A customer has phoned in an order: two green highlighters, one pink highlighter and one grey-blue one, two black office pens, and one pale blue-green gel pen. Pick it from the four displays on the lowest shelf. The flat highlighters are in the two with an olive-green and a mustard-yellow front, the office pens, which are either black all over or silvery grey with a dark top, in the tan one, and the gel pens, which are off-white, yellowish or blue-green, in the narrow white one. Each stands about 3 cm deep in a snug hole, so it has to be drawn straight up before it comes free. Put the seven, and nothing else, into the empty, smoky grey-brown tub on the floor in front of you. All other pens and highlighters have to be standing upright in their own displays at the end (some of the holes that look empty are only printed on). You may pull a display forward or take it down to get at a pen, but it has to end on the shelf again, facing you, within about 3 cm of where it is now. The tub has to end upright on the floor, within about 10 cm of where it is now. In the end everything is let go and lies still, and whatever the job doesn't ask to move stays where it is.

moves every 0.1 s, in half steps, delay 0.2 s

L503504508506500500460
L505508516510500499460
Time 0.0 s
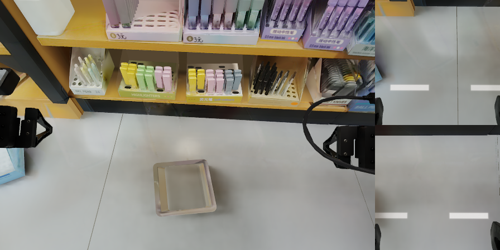C558 R578597298501587549600501496098 L419597308503588547600499496098

L510516531522500498460
L515516547536500497464
L518514563548500499474
L522508579558500498492
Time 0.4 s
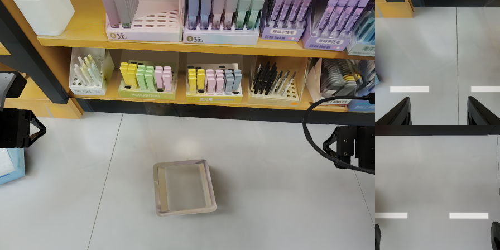C558 R578597298501587549600501496098 L420601310503587549600499495041

L522502591564500496500
L519498597566500495500
L519490599568500495500
L519484601572500495500
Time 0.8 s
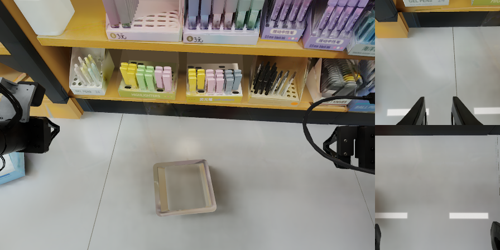C558 R578597298501587549600501496098 L423611318505576564600500494024

L521480599574500497500
L519474597574498497500
L517464601572498497500
L513462605570496495500
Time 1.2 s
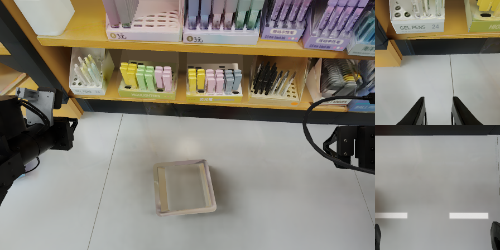C558 R578597298501587549600501496098 L427619329507559580600499492024

L509460606560496496500
L507458602552496496500
L502446588542496497500
L501442574534496498500
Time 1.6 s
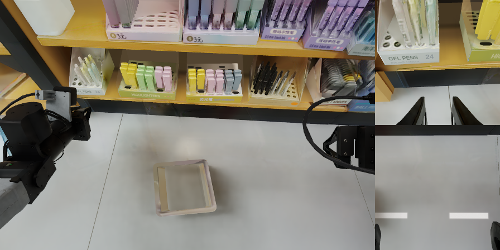C558 R578597298501587549600501496098 L430624342508540591600500491024

L500436562528496498500
L500434554524498498500
L499448538518498499500
L498462524512498499500
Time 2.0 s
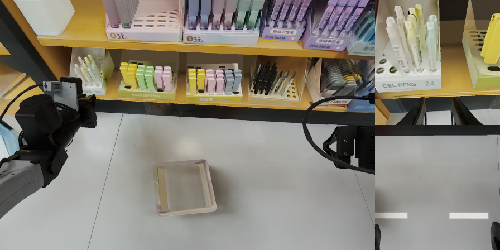C558 R578597298501587549600501496098 L431623352508531595600500491024

L497470514510498499500
L497472512510498499500
L499472512510498499500
L499472512510498499500
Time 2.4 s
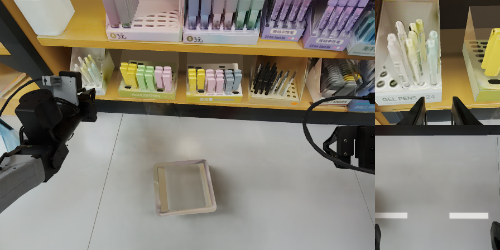C558 R578597298501587549600501496098 L431621354508528596600500491024

L497476512508498499500
L499482508
L498492504
hold
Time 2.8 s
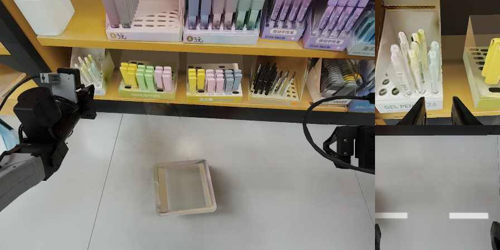C558 R578597298501587549600501496098 L431618356508525597600500492024

hold
hold
L499504510
L499504520
L498504530
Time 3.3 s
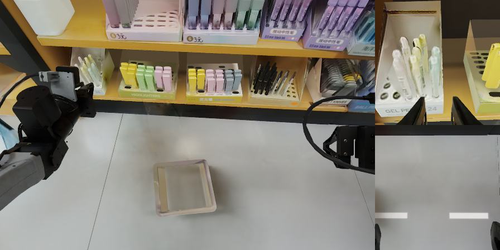C558 R578597298501587549600501496098 L431617356507524597600500492024

L496500534
L494498534
L496498534
L500498528
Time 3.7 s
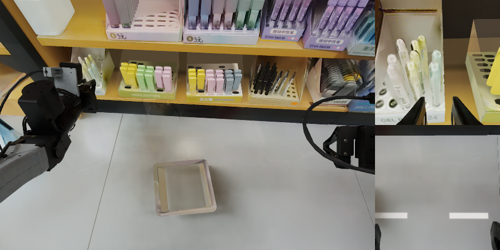C558 R578597298501587549600501496098 L431618361507525597600500492024

L500500524
L499498518
L499498518
L501500516
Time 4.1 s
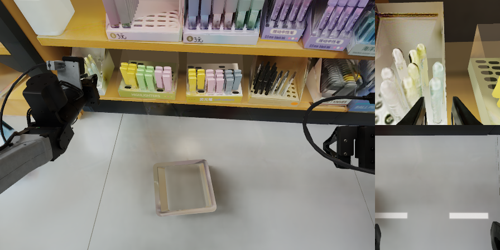C558 R578597298501587549600501496098 L431618366507525597600500492024

L501502514
L501504508
L500502504
hold
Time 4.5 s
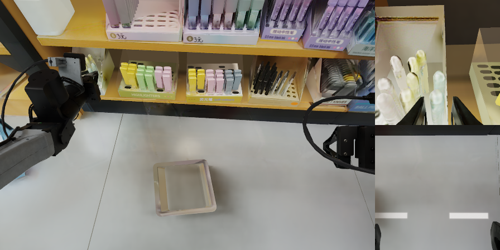C558 R578597298501587549600501496098 L431618369507524597600500492024

hold
hold
hold
hold
